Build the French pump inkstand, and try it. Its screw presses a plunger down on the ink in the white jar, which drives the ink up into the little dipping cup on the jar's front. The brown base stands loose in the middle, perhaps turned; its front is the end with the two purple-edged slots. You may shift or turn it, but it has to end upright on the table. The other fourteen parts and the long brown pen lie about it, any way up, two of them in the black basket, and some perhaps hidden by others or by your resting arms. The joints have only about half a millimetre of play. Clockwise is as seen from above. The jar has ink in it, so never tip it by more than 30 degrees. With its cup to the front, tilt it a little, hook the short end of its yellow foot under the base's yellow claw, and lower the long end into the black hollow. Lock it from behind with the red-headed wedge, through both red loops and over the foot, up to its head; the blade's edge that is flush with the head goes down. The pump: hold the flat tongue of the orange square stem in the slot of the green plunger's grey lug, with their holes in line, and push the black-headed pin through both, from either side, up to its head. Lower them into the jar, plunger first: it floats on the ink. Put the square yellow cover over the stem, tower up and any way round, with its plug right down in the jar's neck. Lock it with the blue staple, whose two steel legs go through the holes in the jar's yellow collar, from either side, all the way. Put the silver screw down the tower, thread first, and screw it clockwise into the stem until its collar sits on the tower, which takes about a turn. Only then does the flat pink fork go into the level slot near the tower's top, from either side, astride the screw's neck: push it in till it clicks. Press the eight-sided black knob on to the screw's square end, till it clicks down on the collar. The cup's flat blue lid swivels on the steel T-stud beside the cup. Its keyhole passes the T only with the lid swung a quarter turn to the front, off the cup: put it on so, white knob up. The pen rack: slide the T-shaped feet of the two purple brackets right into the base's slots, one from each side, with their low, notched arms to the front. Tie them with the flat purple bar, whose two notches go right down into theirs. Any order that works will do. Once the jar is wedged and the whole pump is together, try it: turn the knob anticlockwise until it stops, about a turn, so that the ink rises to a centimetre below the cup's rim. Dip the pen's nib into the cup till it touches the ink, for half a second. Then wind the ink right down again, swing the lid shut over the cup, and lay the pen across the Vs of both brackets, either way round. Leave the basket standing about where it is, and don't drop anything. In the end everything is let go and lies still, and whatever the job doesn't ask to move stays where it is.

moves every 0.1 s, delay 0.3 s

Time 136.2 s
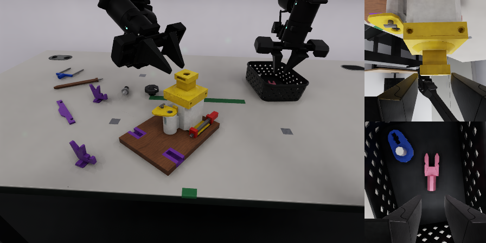C536 R577559395501599514599501489029 L497538353569550448561497579035

L467506517518504499500
L468506517517504500500
L468506517518505500500
L467505517518505501500
L467505517517505502500
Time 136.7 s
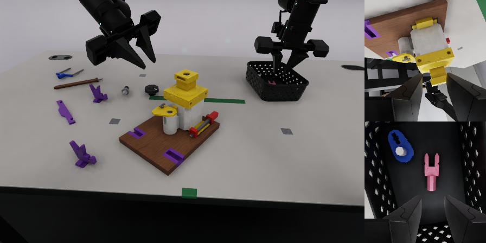C536 R577559395501599514599501489029 L481539361568561459566473570030

L467506517517505503500
L467506517517505503500
L467505517516505503500
L467504518516505504500
L467505517515506505500
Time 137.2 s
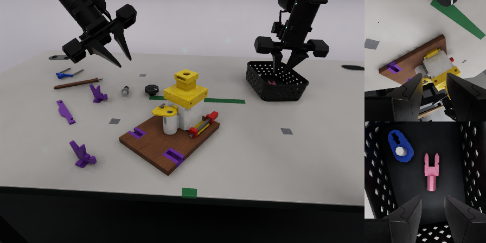C536 R577559395501599514599501489029 L467541368564571471572458555030

L467506517515506506500
L467505517515506506500
L467505517515506506500
L467504517515506507500
L467504517514506508500
